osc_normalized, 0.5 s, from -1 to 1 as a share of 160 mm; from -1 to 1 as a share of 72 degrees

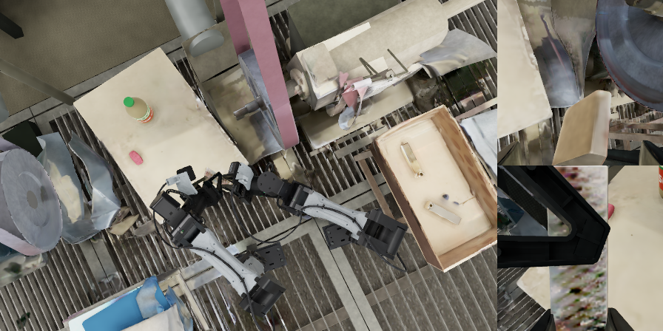R 282 183 195, 41 84 -36, 81 -52 -29, 27. L 301 216 226, 56 -54 -63, -3 -77 63, 59. Camera 222 127 1487, 6 -2 -100, -32 -95 0

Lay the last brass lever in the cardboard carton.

[-0.119, -0.293, 0.002, -0.286, -0.529, -0.006, 1.00, -0.013, 0.001, 0.063, 0.097, 0.043, 0.000, -0.22]
